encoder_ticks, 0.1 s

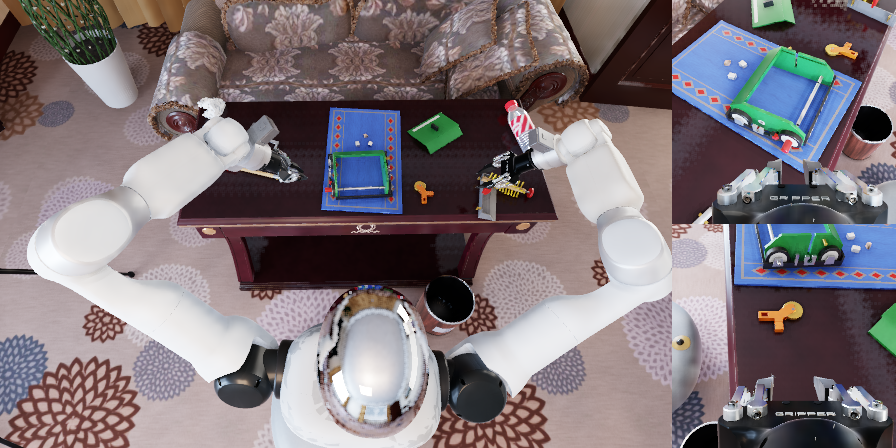R joints -115 -42 56 61 71 13 -73, 579 -346 101, 14 53 -83, 99 -7 12, 44. L joints 89 53 -47 -101 -102 22 36, 517 164 171, 31 -49 -82, -85 -53 0, 23. Camera -84 43 1054, 46 2 -89, 6 -100 1
735,1573,2689,2742,2855,2198,1212,44,3063,2646,1516,895,883,2298,2457,23

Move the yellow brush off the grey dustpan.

742,1595,2673,2720,2831,2214,1214,45,3063,2646,1518,895,882,2297,2457,24
